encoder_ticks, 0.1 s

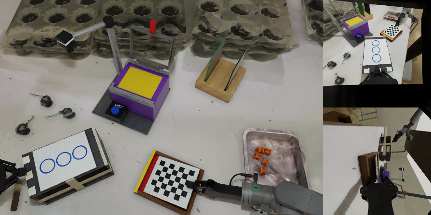R joints 43 75 -93 -115 -49 -19 -25, 271 -66 54, 23 94 -25, 11 23 97, 14. L joints -31 113 64 -100 -68 -17 -61, 302 376 134, 32 -72 -61, -91 -41 0, 0. Camera 125 21 752, 51 -1 -86, -3 -100 0
2542,2901,989,744,1495,1830,1768,14,1694,3338,2772,905,1274,1850,1352,0

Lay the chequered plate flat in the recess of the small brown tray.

2536,2917,986,744,1483,1825,1752,14,1694,3338,2772,905,1274,1850,1352,0
